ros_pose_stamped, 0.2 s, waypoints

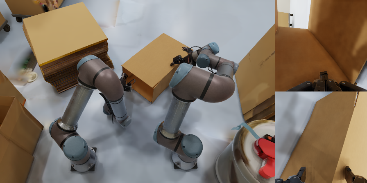R 576 -295 178, 17 62 -76, 20 74 64, 76. L 582 53 83, 88 -28 -39, -37 12 -92, 1. Camera -335 -2 1211, 57 -2 -82, -2 -100 1
right_pose: {position: {x: 0.5762, y: -0.2947, z: 0.1777}, orientation: {x: 0.126, y: 0.931, z: 0.340, w: 0.048}}
right_gripper: {position: 0.0764}
left_pose: {position: {x: 0.5822, y: 0.0534, z: 0.0827}, orientation: {x: -0.493, y: 0.672, z: -0.446, w: 0.327}}
left_gripper: {position: 0.0010}

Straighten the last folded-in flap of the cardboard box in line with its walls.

right_pose: {position: {x: 0.5760, y: -0.2946, z: 0.1778}, orientation: {x: 0.126, y: 0.931, z: 0.340, w: 0.047}}
right_gripper: {position: 0.0766}
left_pose: {position: {x: 0.5777, y: 0.0561, z: 0.0849}, orientation: {x: -0.493, y: 0.672, z: -0.446, w: 0.328}}
left_gripper: {position: 0.0005}
